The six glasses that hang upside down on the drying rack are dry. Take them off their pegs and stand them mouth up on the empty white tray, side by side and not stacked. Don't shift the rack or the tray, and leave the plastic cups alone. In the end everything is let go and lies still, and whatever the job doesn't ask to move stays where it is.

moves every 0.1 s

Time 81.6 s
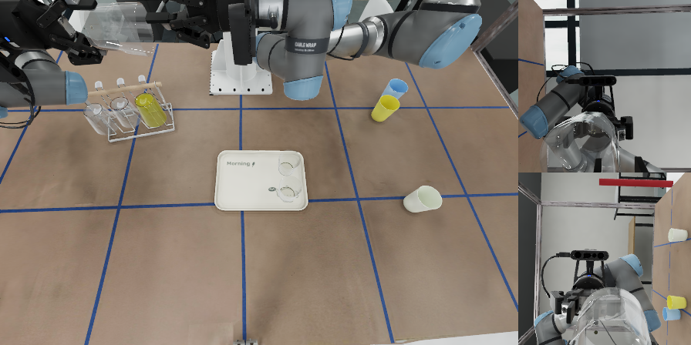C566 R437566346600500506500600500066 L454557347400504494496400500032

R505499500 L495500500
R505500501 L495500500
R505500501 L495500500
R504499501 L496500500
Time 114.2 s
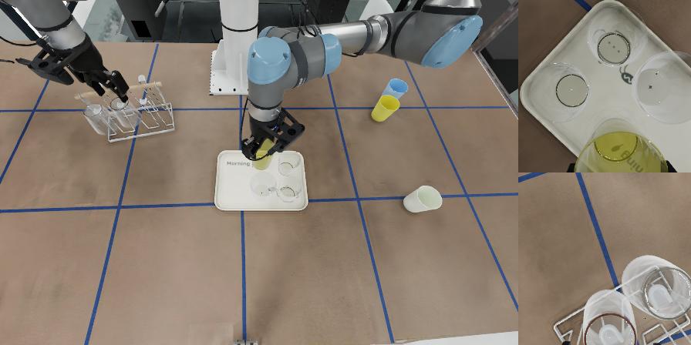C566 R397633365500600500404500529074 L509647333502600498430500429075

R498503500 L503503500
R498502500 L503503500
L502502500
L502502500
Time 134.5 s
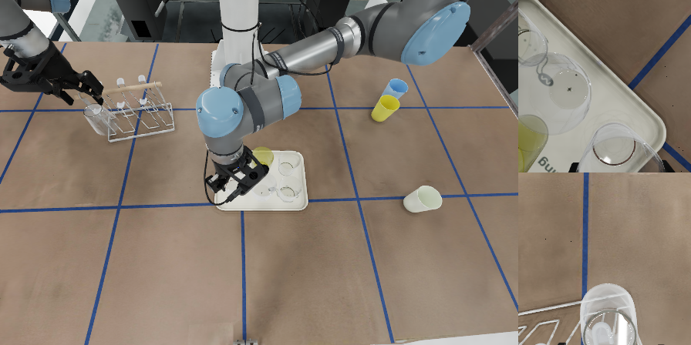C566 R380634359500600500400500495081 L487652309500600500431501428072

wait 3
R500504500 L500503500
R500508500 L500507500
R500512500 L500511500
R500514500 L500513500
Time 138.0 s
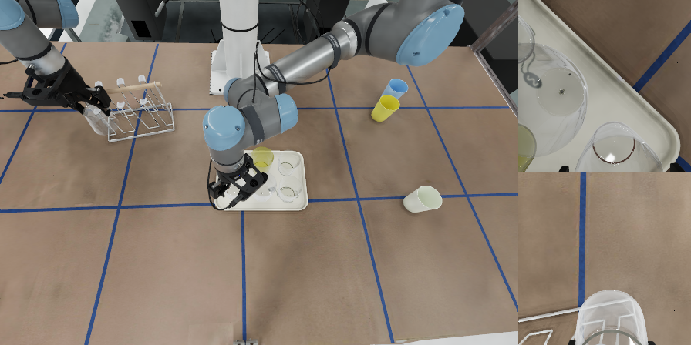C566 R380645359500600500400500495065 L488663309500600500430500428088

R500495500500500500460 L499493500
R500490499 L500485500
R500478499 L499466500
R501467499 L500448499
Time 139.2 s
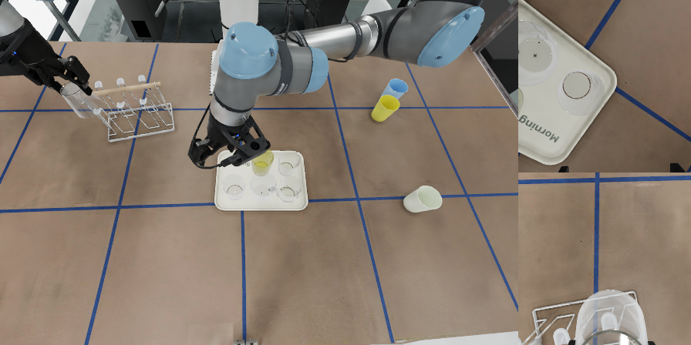C566 R381621358511599499401511495065 L476628316469595494425472440088

R530460487496500469490 L476459516491511527500
R534464485497501468490 L477461516491510527500
R537467484498501467490 L477461516490510527500
R538468483498501467490 L477462516490510527500
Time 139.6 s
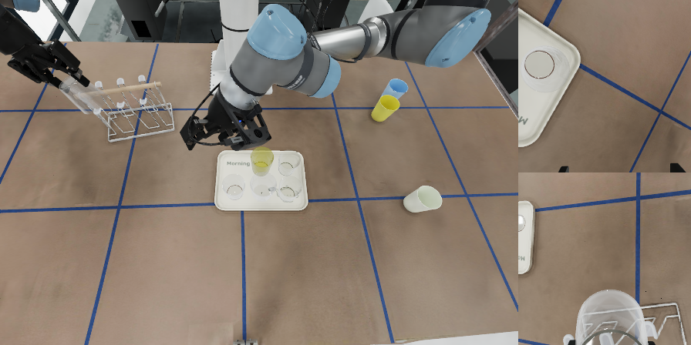C566 R390612354536593497407536496065 L470619320448585490429451449088

R539469483499500467490 L477462516490510526500
R539469483499500467490 L477462517490510526500
R539469484500500467490 L477463518490510526500
R538469484501500468490 L477463518490510526500
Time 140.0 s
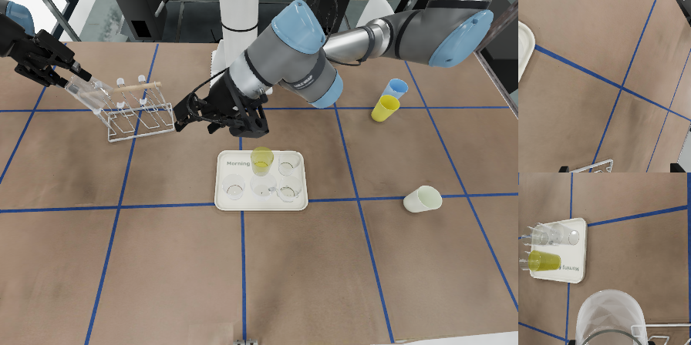C566 R400605349561579496421561496065 L464609324430570488438432460088

R538469484501499468490 L478464517489509526500
R538469484502499468490 L478464517489509527500
R538469484502498467490 L478464516489508527500
R538469484502498467490 L478464517489508527500
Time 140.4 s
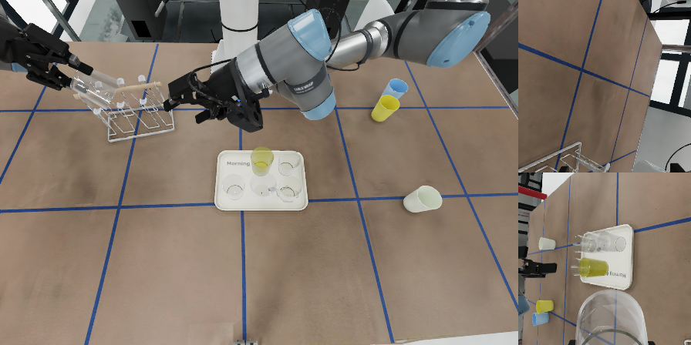C566 R409598345580560497440580497064 L459601328416552488453417472088

R539469483503497467490 L477464517488508527500
R539469484503497467490 L476462517488508527500
R539469484503496467490 L476461517487508527500
R539468484503496467490 L476461517487508527500
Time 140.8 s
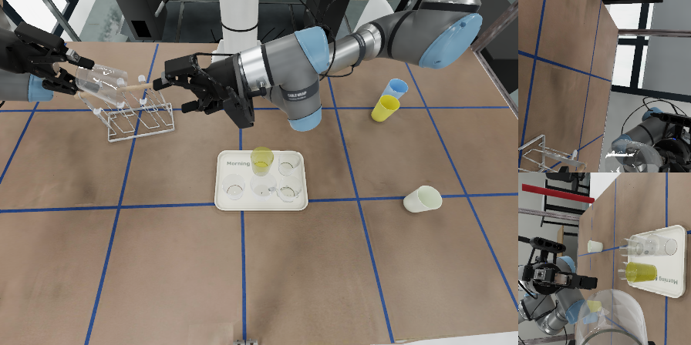C566 R419591341593536500464593498064 L453592332405531490471406484088

R539468484503495467490 L477461517487507527500
R539468484503495467490 L477461517487506527500
R533473486502495472490 L481467514489505523500
R526478489502496477490 L484473512491504519500
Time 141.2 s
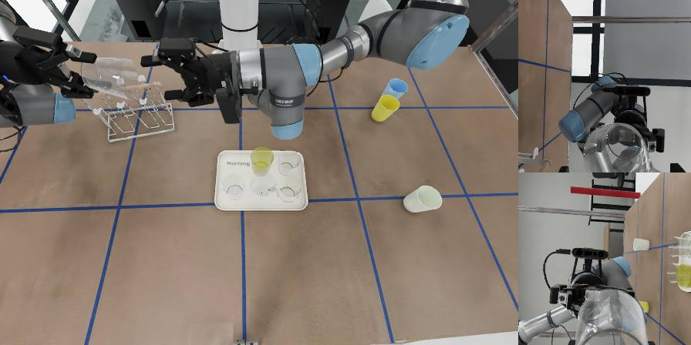C566 R428583337599511504489599499064 L448583336401509493491400495088

R517485493501497485490 L490482508493503512500
R510490496501498491490 L493489505496502508500
R506495498500499495490 L496493502498501504500
R503497499 L498496501
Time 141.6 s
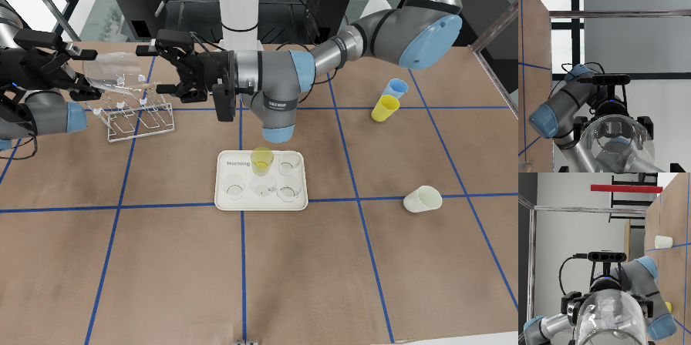C566 R431581336600501506499600500064 L446580337400501494499400499088

R502498500 L498497500
L499498500
hold
hold
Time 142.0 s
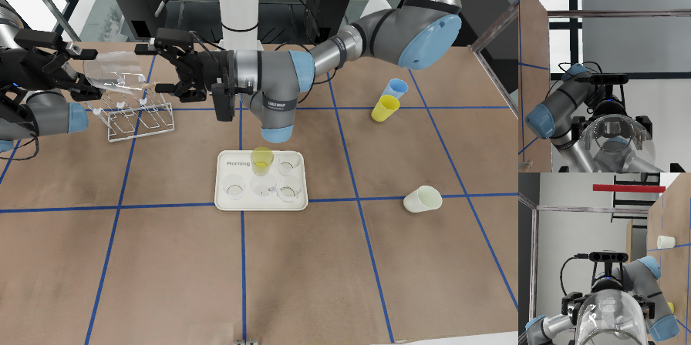C566 R431580336600500506500600500064 L446580337400500494500400500088

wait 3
R501500500 L499501499
R503500500 L497501498
R504500500 L496502497
R505500500 L495502496
R504500500 L496502497
R504500500 L496501497
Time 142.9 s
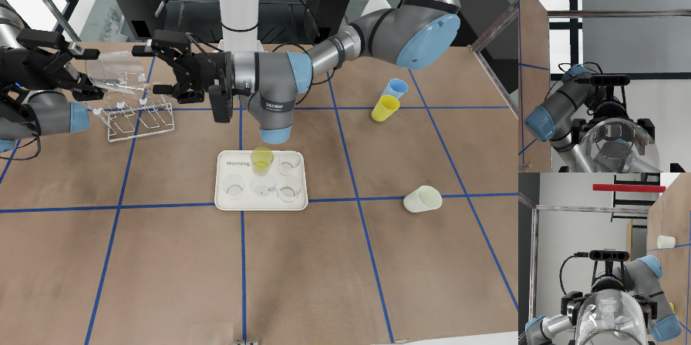C566 R432580336600500506500600500064 L444580336400500494500400500088

R504500500 L496500498
R505500500 L496500499
R505500500 L496500499
R505500500 L496500500
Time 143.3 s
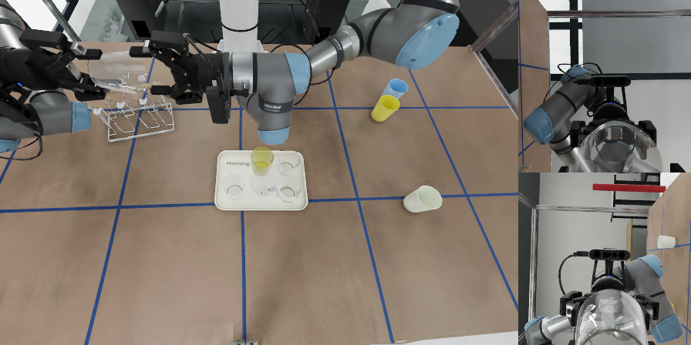C566 R433580336600500506500600500064 L443580336400500494500400499088

R504500500 L496500500
R504500500 L496500500
R504500500 L496500500
R504500500 L497500500
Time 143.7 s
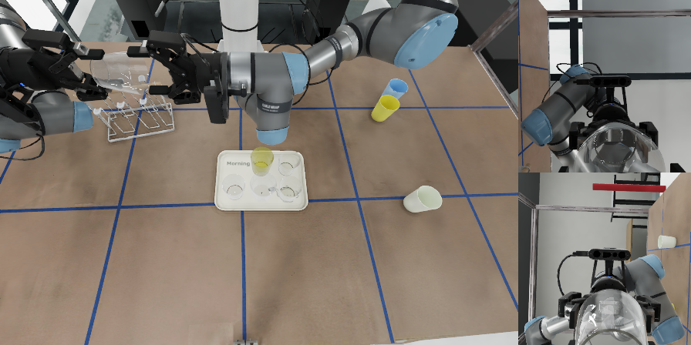C566 R434580336600500506500600500064 L443580336400500494500400499088

R504500500 L497500500
R504500500 L496500500
R504500500 L496500500
R503500500 L496501500
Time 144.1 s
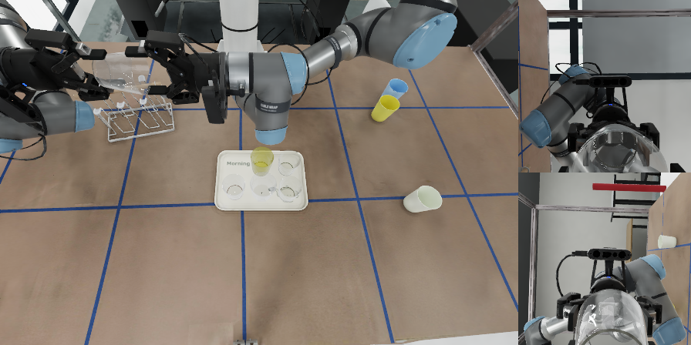C566 R435580336600500506500600500064 L442580336400500494500400499088

R502500500 L498501500499500500460
L499501501499500500460
L500500501499500500460
hold
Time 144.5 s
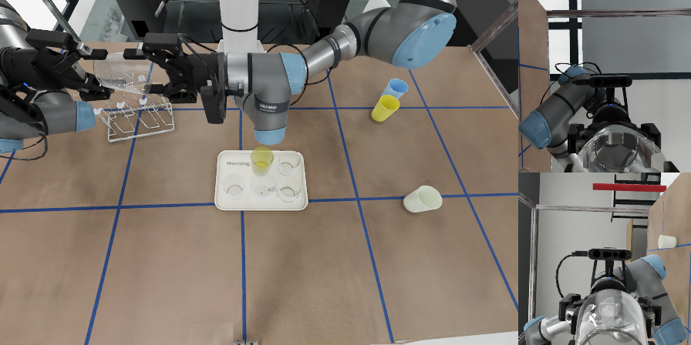C566 R436580336600500506500600500064 L441580336400500494500400500079

L500500500500500500460
L501500500500500500460
R500500500500500500517 L501500500500500500460
R500500500500500500517
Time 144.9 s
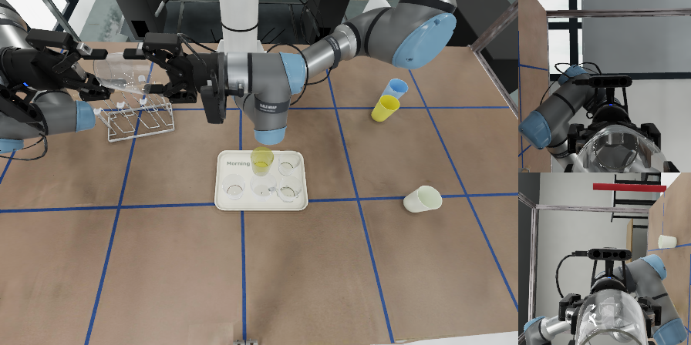C566 R436580336600500506500600500064 L441580336400500494500400500079

R499500500500500500517 L502500501
R499500500500500500517 L502500501
R493500499500500500517 L508500501
R487500499 L514502501
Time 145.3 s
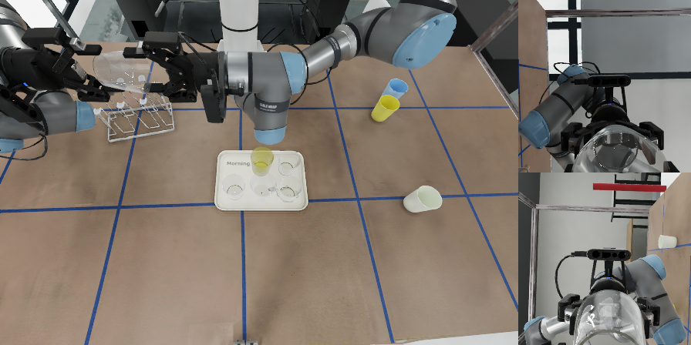C566 R436580336600500506500600500081 L442580336400500495500400500079

R481500499 L519503500
R482501498 L518502500
R480501498 L518506499502499495490
R479501498 L518510498504498491490
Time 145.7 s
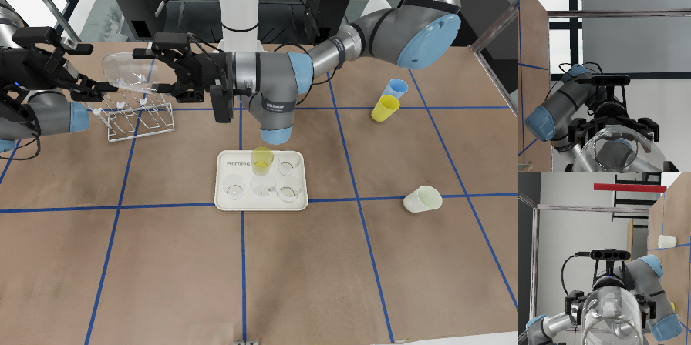C566 R432580336600500506500600499081 L445581336400501494499400500079

R477501498 L518514498506497487490
R479501498 L516514498506497488490
R478501498 L515516498507496486490
R477501498 L514518498507496486490
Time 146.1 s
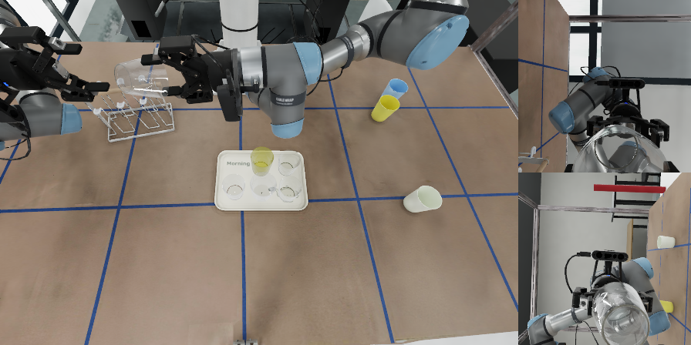C566 R427580336600500506500600499081 L449584336401511492489401494079

R476501498 L514521498507496484490
R478501498 L512519498506496486490
R484501499 L512520498506496486490
R489501499 L513520498506495485490
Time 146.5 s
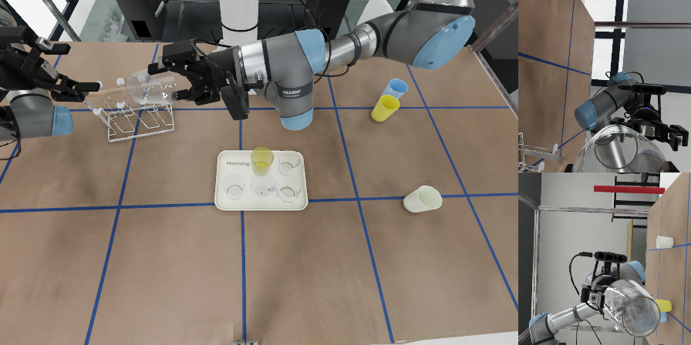C566 R422580336600500506500600499081 L451588336403522490479403489079

R493501499 L513521497507495484490
R496501499 L512519497506496486490
R497501499 L512519498506495486490
R498501499 L513520498506495485490
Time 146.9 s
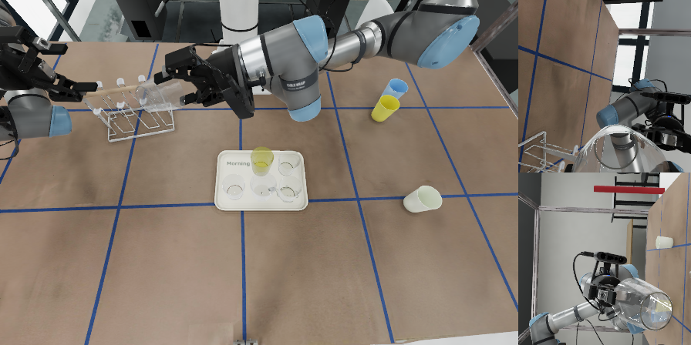C566 R421580335600500506500600500081 L454593336407536488467408482079

R498501499 L513521498506495485490
L512519498506496486490
L512520498506495486490
L513520498506495485490
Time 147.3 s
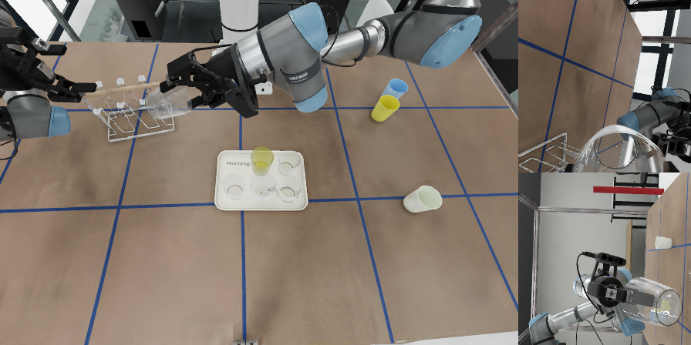C566 R421580335600500506500600500081 L456598335413547486457413476079

L513522498506494485490
L512519498505495486490
L512520498505495486490
L512520499506495486490
